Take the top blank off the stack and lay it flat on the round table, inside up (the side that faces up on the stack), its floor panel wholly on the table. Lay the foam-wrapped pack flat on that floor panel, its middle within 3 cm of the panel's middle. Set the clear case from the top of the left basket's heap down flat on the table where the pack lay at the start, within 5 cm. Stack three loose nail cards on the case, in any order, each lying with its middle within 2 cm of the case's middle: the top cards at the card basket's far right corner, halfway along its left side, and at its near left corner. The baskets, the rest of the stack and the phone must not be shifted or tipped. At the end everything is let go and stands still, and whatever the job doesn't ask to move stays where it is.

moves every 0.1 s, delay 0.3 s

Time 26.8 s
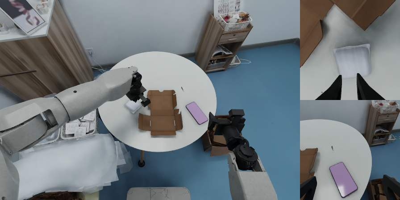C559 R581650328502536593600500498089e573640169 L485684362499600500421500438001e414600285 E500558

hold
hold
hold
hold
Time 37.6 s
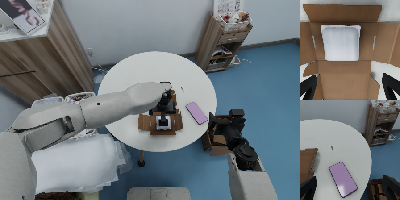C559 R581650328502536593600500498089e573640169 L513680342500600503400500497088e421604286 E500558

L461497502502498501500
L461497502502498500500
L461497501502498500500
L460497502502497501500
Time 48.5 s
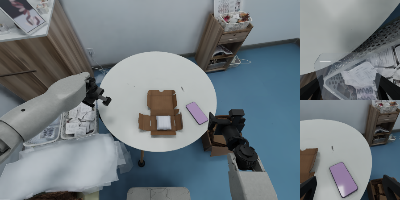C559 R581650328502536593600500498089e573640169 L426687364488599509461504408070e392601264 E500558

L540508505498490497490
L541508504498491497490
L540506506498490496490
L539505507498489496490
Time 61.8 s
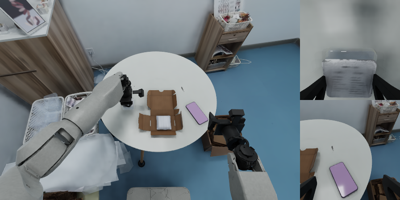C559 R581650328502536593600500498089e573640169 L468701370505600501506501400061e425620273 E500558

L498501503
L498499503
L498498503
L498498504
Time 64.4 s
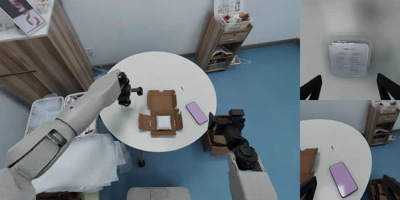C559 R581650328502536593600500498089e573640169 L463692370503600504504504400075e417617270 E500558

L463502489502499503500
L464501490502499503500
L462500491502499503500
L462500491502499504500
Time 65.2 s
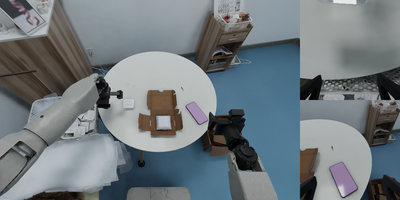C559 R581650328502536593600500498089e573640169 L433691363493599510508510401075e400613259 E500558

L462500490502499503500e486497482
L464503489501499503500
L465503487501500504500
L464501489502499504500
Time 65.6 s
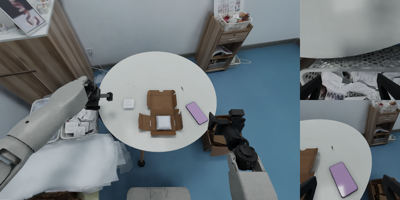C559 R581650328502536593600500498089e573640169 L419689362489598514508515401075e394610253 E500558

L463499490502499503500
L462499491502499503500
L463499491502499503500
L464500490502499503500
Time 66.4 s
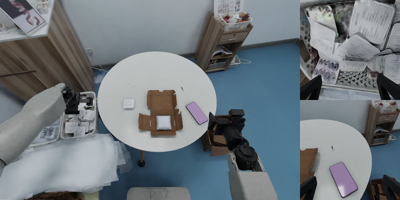C559 R581650328502536593600500498089e573640169 L391689355479596519508521403075e384604243 E500558

L487508498
L489509498501500500500
L493508498
L497510497
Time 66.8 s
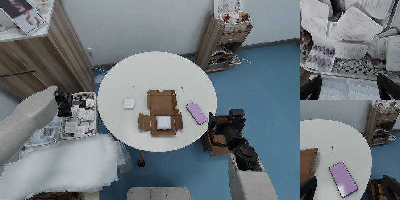C559 R581650328502536593600500498089e573640169 L382690353476595520508523403075e381602241 E500558

L498509499
L501510500
L501509501
L501509501
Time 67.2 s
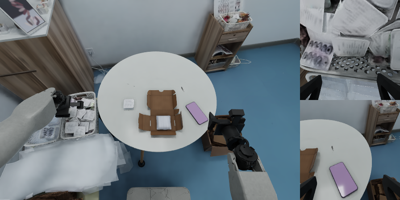C559 R581650328502536593600500498089e573640169 L380692353476595521508523403075e382603241 E500558

L500507501
L501505500
L502502500
hold
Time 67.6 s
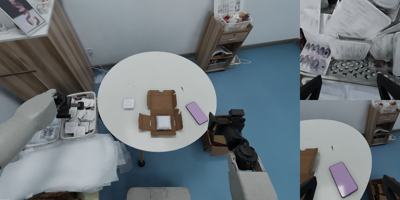C559 R581650328502536593600500498089e573640169 L379696353477595521508523403075e383604241 E500558

L502500501
L501511504500501501500
L500520506
L502518505
L503515504
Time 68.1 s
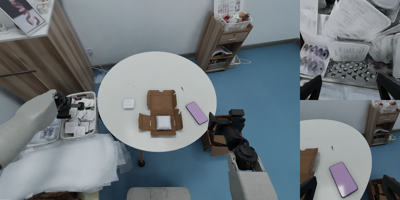C559 R581650328502536593600500498089e573640169 L379697354476595521507523403075e384606242 E500558

L499512504499501500500
L497510505
L497509504
L498508503
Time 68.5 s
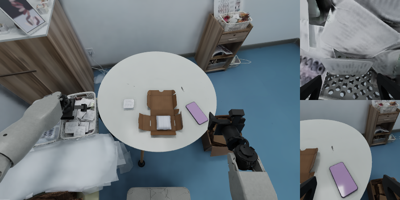C559 R581650328502536593600500498089e573640169 L380704355477595520506522403075e388609245 E500558

L500508502
L501508502
L499507502
L499506502
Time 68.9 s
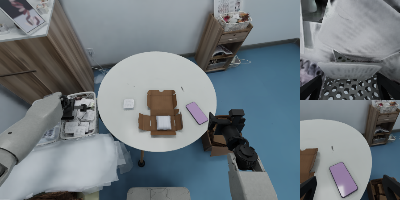C559 R581650328502536593600500498089e573640169 L378707357476595520506522403075e390610247 E500558

L499503501500500501460
L500501500500501500460
L501500500500500500460
L500500500500500500460
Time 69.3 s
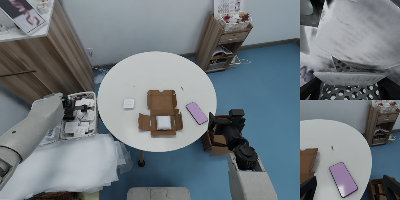C559 R581650328502536593600500498089e573640169 L378709357476595520506522403062e392611248 E500558

L500500500500500500460
hold
hold
hold
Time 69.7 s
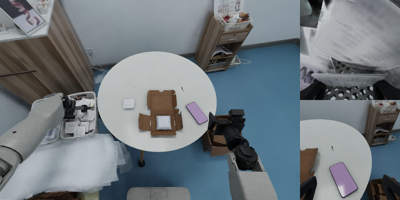C559 R581650328502536593600500498089e573640169 L378709357476595520506522403062e391611248 E500558

hold
L501493500
L502487501
L503474501
L500464500
L507460502497500502490
L516462503493499504490
L527474507495500504490
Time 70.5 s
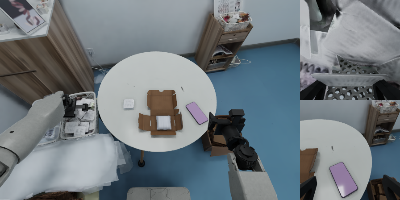C559 R581650328502536593600500498089e573640169 L381702357476595520505521402062e389609248 E500558

L538486511498501501490
L540497508
L539502504498501501490
L536502504498501501490
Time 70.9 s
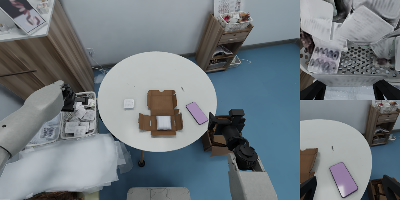C559 R581650328502536593600500498089e573640169 L388689360472595513506515401062e388605250 E500558

L538500506498500500490
L537498509499500500490
L537497509499500501490
L537498508
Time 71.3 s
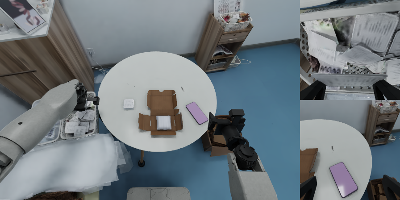C559 R581650328502536593600500498089e573640169 L402692360471595509506511401062e393608255 E500558

L538500506498501500490e521511512
L537500506e522511512
L538501506498500500490
L537501505
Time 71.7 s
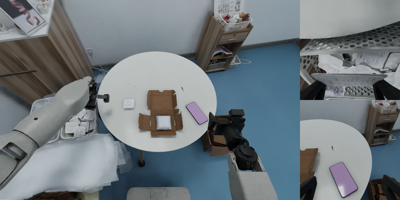C559 R581650328502536593600500498089e573640169 L416691363469595507505509401062e399611260 E500558

L536500507498500501490
L536499507
L536499507499500501490
L536499507498500501490
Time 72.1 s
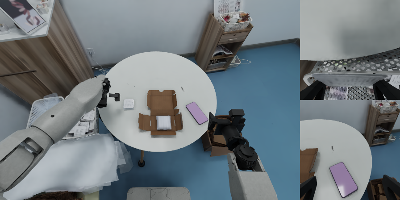C559 R581650328502536593600500498089e573640169 L430692365469595505505506400062e407614265 E500558

L536500507
L537499507499500501490
L536499506498500501490
L536500506
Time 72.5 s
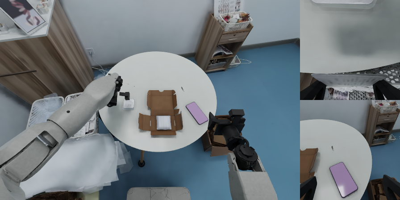C559 R581650328502536593600500498089e573640169 L444692367467594502505504400062e416616271 E500558

L534499507499500500490
L522499504
L515505503499500501490
L511511502
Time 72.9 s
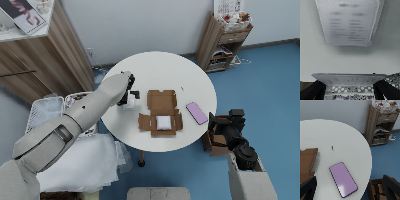C559 R581650328502536593600500498089e573640169 L458692369466594500505502400062e425617276 E500558

L507510501
L505510500
L502511500
L501511499
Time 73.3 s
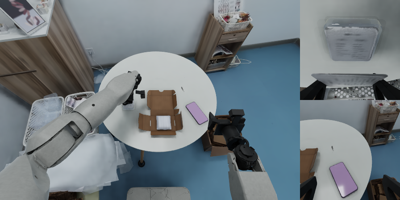C559 R581650328502536593600500498089e573640169 L462695370465594499505501400062e430618279 E500558

L500511498
L500511498
L501510498
L502509498
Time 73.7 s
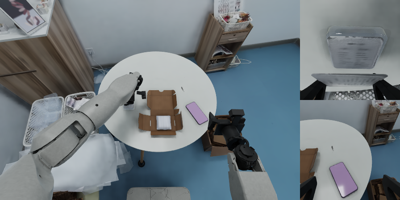C559 R581650328502536593600500498089e573640169 L463698371465594500505502400062e433618279 E500558

L501508498
L501505498
L500503498
L500502498
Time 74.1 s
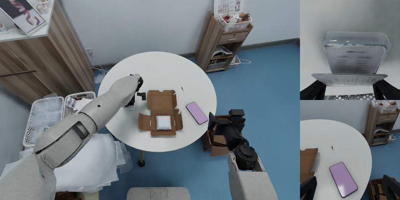C559 R581650328502536593600500498089e573640169 L463701371464593500505502400062e434619279 E500558

L500502499
L500502499
hold
hold
hold
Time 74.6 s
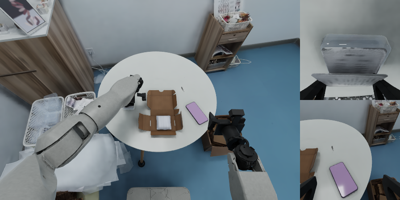C559 R581650328502536593600500498089e573640169 L463701371465594500505501400062e435619279 E500558

hold
L500500500499500500516
L500500500499500500516
L500499500500500500515
hold
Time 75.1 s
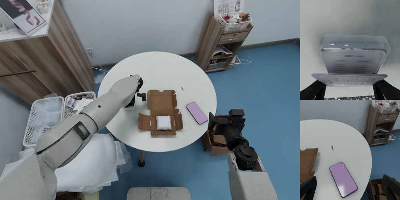C559 R581650328502536593600500498089e573640169 L463702371465594499505501400062e435619279 E500558

hold
hold
hold
L499488499
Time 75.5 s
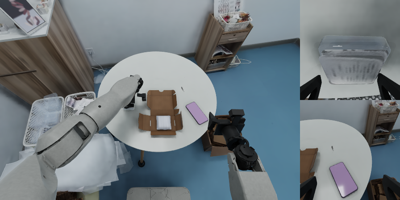C559 R581650328502536593600500498089e573640169 L463702371465594499505501400076e434619279 E500558

L498475499
L488474497502499499500
L476477495503498499500
L467488488502498499500
L463497482502498499500
L464503478502498499500
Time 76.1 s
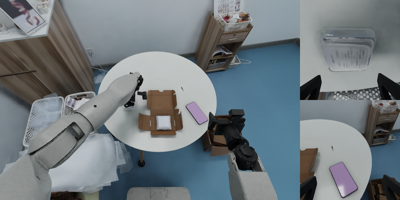C559 R581650328502536593600500498089e573640169 L462692370467594501505502400076e428618276 E500558

L464504477501498499500
L467502479501498498500
L467499482503498498500
L466499482503498499500
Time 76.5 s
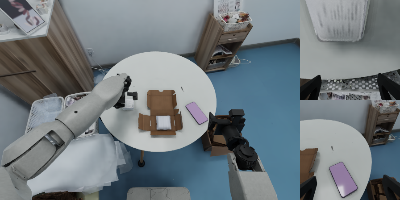C559 R581650328502536593600500498089e573640169 L449691362469595502508504400076e415617269 E500558

L465500480502498499500
L466502479502498499500
L466501479502498498500
L466500479502498498500
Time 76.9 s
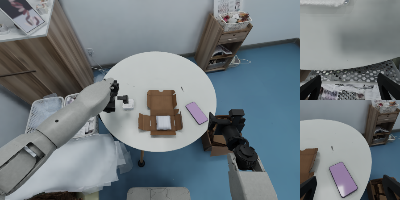C559 R581650328502536593600500498089e573640169 L437690356472596505511508401076e404616259 E500558

L466500480502498499500
L466501480502498499500e482497470
L467501479501498498500e483498470
L468503477501499498500
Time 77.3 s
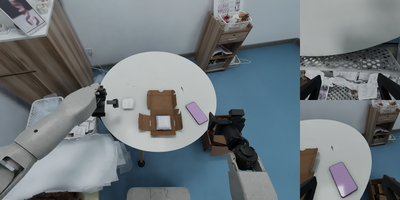C559 R581650328502536593600500498089e573640169 L425689349475597508514511402076e394613248 E500558

L469504475501499499500
L467502477501499499500
L467500479502499499500
L466499481502498499500
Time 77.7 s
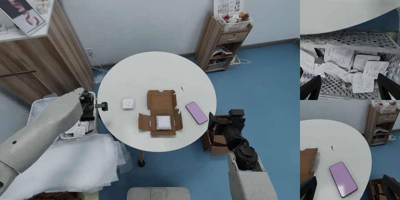C559 R581650328502536593600500498089e573640169 L413689341478597510517514402076e387611238 E500558

L467500479502498499500
L469503479501499499500
L472504480501499499500e489491478
L481503486e494495484
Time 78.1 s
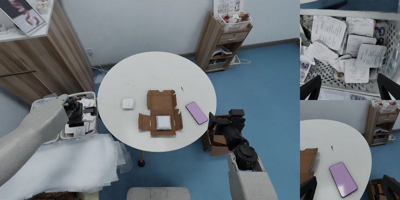C559 R581650328502536593600500498089e573640169 L401687335481597513520517404076e380606228 E500558

L487508489
L492511492500500499500
L491510495
L491508495
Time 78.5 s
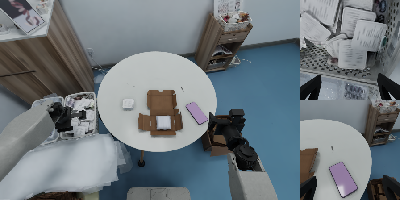C559 R581650328502536593600500498089e573640169 L391688330481597514522518404076e377602222 E500558

L495507498
L497507501
L498508501
L499508502
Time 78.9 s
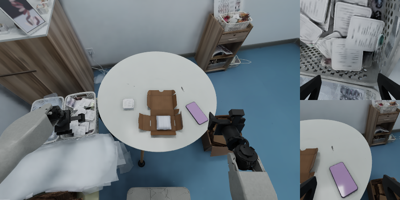C559 R581650328502536593600500498089e573640169 L389691328482597514522518404076e377602220 E500558

L500508502
L500507502
L500503502
L499500502
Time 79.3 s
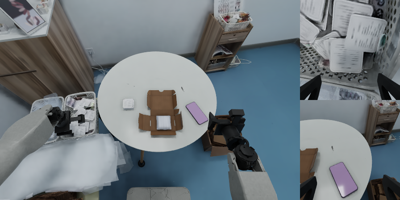C559 R581650328502536593600500498089e573640169 L389694328483597514522518404076e378604220 E500558

L499499502
L499500502
L499499502
hold
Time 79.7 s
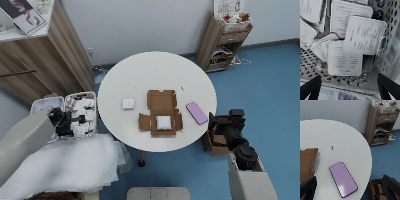C559 R581650328502536593600500498089e573640169 L389695328483597514522518404076e378605221 E500558

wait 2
L497511505500501500500
L495519508
L498516506500501499500
L502514503
L500513503
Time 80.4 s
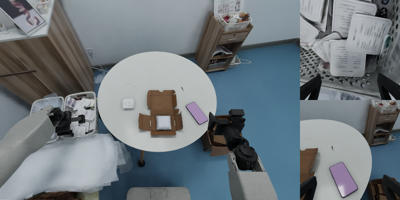C559 R581650328502536593600500498089e573640169 L386698330482597515521519404076e379606222 E500558

L497512504
L498510503
L500509502
L500508502
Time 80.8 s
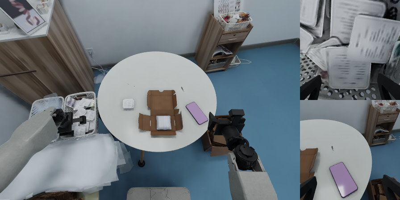C559 R581650328502536593600500498089e573640169 L386703332483597515520518404076e382609224 E500558

L500508502
L500508502
L500507502
L500504501500501500460
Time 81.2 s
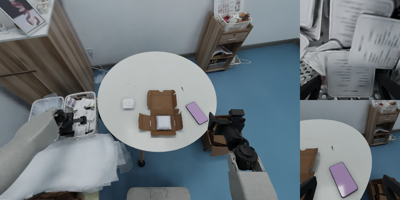C559 R581650328502536593600500498089e573640169 L386706332483597515520518404076e384611225 E500558

L501501500500501500460
L500500500500500500460
L500500500500500500460
L500500500500500500460
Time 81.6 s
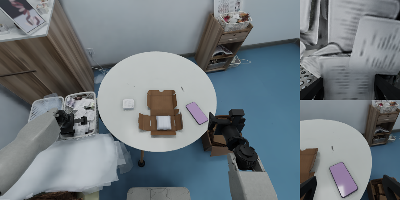C559 R581650328502536593600500498089e573640169 L386708333483597515520518404063e385612225 E500558

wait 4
L500493500
L501486501
L501474501
L499463501
L508461506498502496490
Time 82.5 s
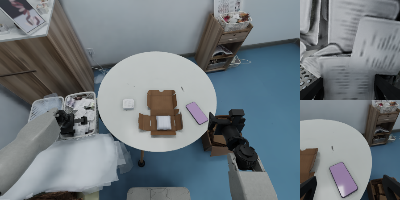C559 R581650328502536593600500498089e573640169 L386707333483597515519518404063e384610225 E500558

L519467509495504492490
L529480515497504492490
L534490518499503494490
L539499515498502495490
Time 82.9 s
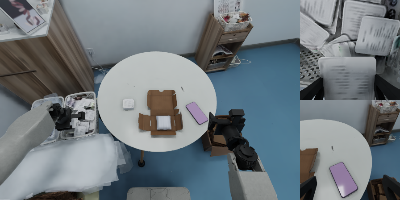C559 R581650328502536593600500498089e573640169 L389693334488599511518513403063e381607226 E500558

L539502514498502495490
L536501516499502496490
L533499517499502497490
L533498518499501497490
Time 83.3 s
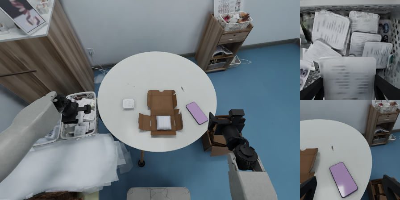C559 R581650328502536593600500498089e573640169 L403691340496599510515510402063e384609233 E500558

L534499517498501496490
L535500516498501496490
L535500516499502496490
L535500516499502496490
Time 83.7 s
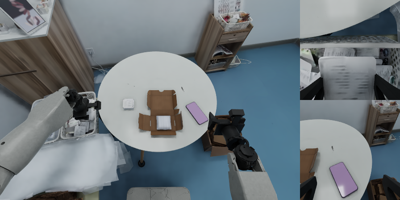C559 R581650328502536593600500498089e573640169 L415691347501600507514507401063e390614239 E500558

L534500516498501496490
L534500516498502496490
L535499517499502496490
L535499516499502496490
